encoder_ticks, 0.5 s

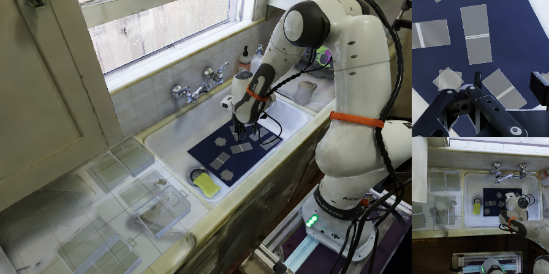R joints -24 37 7 -130 -26 166 -51, 491 -126 -35, -1 -3 -100, -84 54 -1, 61. Camera -49 565 868, 51 -46 -73, -67 -74 0
1774,2465,2125,574,1750,3936,1464,61

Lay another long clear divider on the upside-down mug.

1714,2589,2129,681,1717,3960,1355,61
